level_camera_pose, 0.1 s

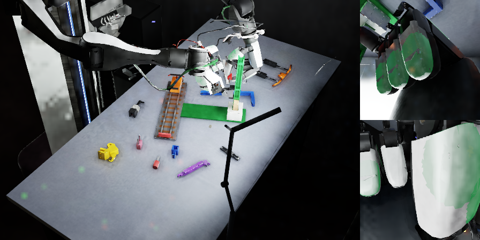R 96 912 1104, -12 99 1, -16 -1 -99, 20, tips 34 94 71, 35 49 76, 22 75 8, 38 73 -4, 53 71 -16. L 176 925 1166, -56 46 -68, 69 72 -8, 14, tips 28 -92 77, 26 -52 79, 19 -74 16, 36 -73 4, 52 -73 -7. Camera 1044, 0 70 71, 100 0 0
R524728526488599501484499401020t500500500i500500500m500500500r500500500l500500500 L544731541444546432569572492014t500500500i500500500m500500500r500500500l500500500

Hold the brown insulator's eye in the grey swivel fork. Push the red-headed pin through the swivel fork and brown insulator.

R524728526488599501484499401000 L543732538442547434569571490000
